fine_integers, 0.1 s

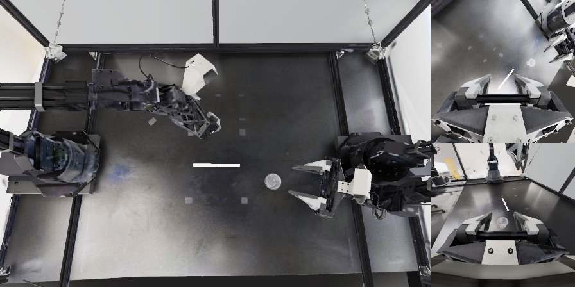R -58 -212 112, 24 95 -18, 97 -24 0, 60. L 88 17 179, 9 -50 -86, -74 -61 28, 60. Camera -158 -10 809, 28 2 -96, 1 -100 -1
-5755,-21152,11174,-15363,-12058,-12769,6000,8849,1705,17860,24487,-10509,4065,6000

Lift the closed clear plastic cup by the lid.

-6072,-21434,10113,-15739,-11975,-12784,6000,9804,773,18607,26102,-9372,2626,6000
